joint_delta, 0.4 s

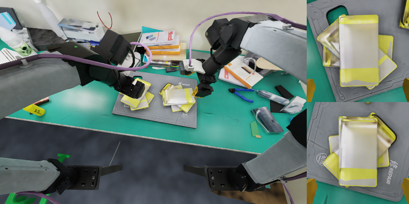R joints 14 110 94 -71 -24 -81, 346 -155 135, -6 41 -91, 99 11 -1, 93. L joints -33 95 75 -46 -2 -5, 330 101 139, 36 -20 -91, -47 -88 1, 93. Camera 58 1 552, 43 0 -90, 1 -100 0

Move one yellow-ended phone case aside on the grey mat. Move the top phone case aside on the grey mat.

R515497462552501521500 L502523486542501502500
